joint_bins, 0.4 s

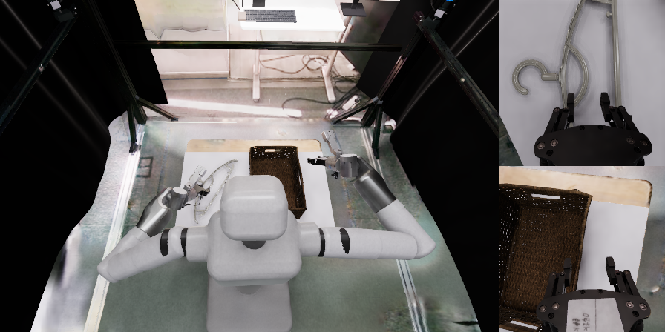R joints -4 80 1 -122 108 49 -29, 428 -297 259, 59 22 -78, 22 -97 -11, 45. L joints 15 56 17 -120 -49 42 5, 365 227 77, 56 -30 -77, -46 -89 1, 33. Camera -178 34 1276, 49 -3 -87, -1 -100 2

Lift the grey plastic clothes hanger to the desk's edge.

128 128 128 128 128 128 128 165 108 113 147 146 139 128 124 118
